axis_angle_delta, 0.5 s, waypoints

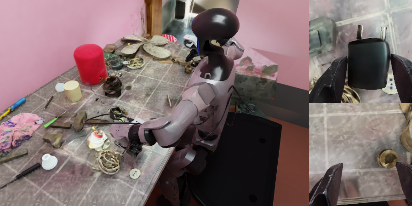R 189 -344 131, 50 0 -87, 0 -100 0, 60. L 185 263 66, -8 -34 -94, -98 20 1, 46. Camera -98 658 769, 32 -65 -69, -89 -45 0

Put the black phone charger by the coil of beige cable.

right position: 0.0 0.0 0.0; rotation: 0.58 -0.38 -0.72 0.2; gripper: 6.1
left position: 0.1 0.0 -3.0; rotation: 0.67 0.09 0.74 0.7; gripper: 0.1
